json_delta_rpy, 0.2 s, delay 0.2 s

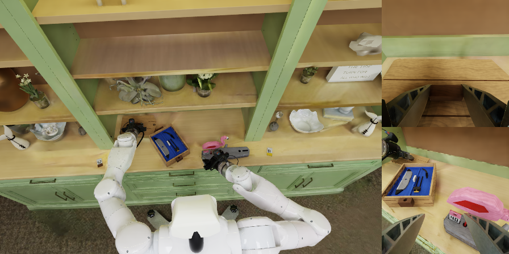R 445 -100 145, 73 39 -56, 47 -88 0, 61. L 753 326 38, 82 -3 -57, -4 -100 -1, 44. Camera -85 4 1265, 54 -2 -84, -7 -100 -2

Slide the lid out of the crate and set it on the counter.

{"right": {"grip": 0.72}, "left": {"position": {"x": -0.4, "y": 0.2, "z": -0.5}, "grip": 0.00}}
